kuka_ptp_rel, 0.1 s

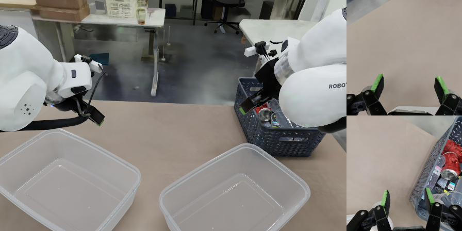R joints 16 -25 4 -153 1 161 -12, 480 -236 185, 50 16 -85, 53 -84 15, 62. L joints -20 -17 0 -156 0 171 14, 484 234 122, 47 -21 -86, -51 -86 -7, 83. Camera -83 20 573, 79 -5 -61, -1 -100 6

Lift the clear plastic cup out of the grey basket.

R: PTP_REL {A1 -1.24, A2 0.50, A3 -0.08, A4 1.95, A5 0.07, A6 -3.80, A7 1.44}
R: GRIP(44.6)
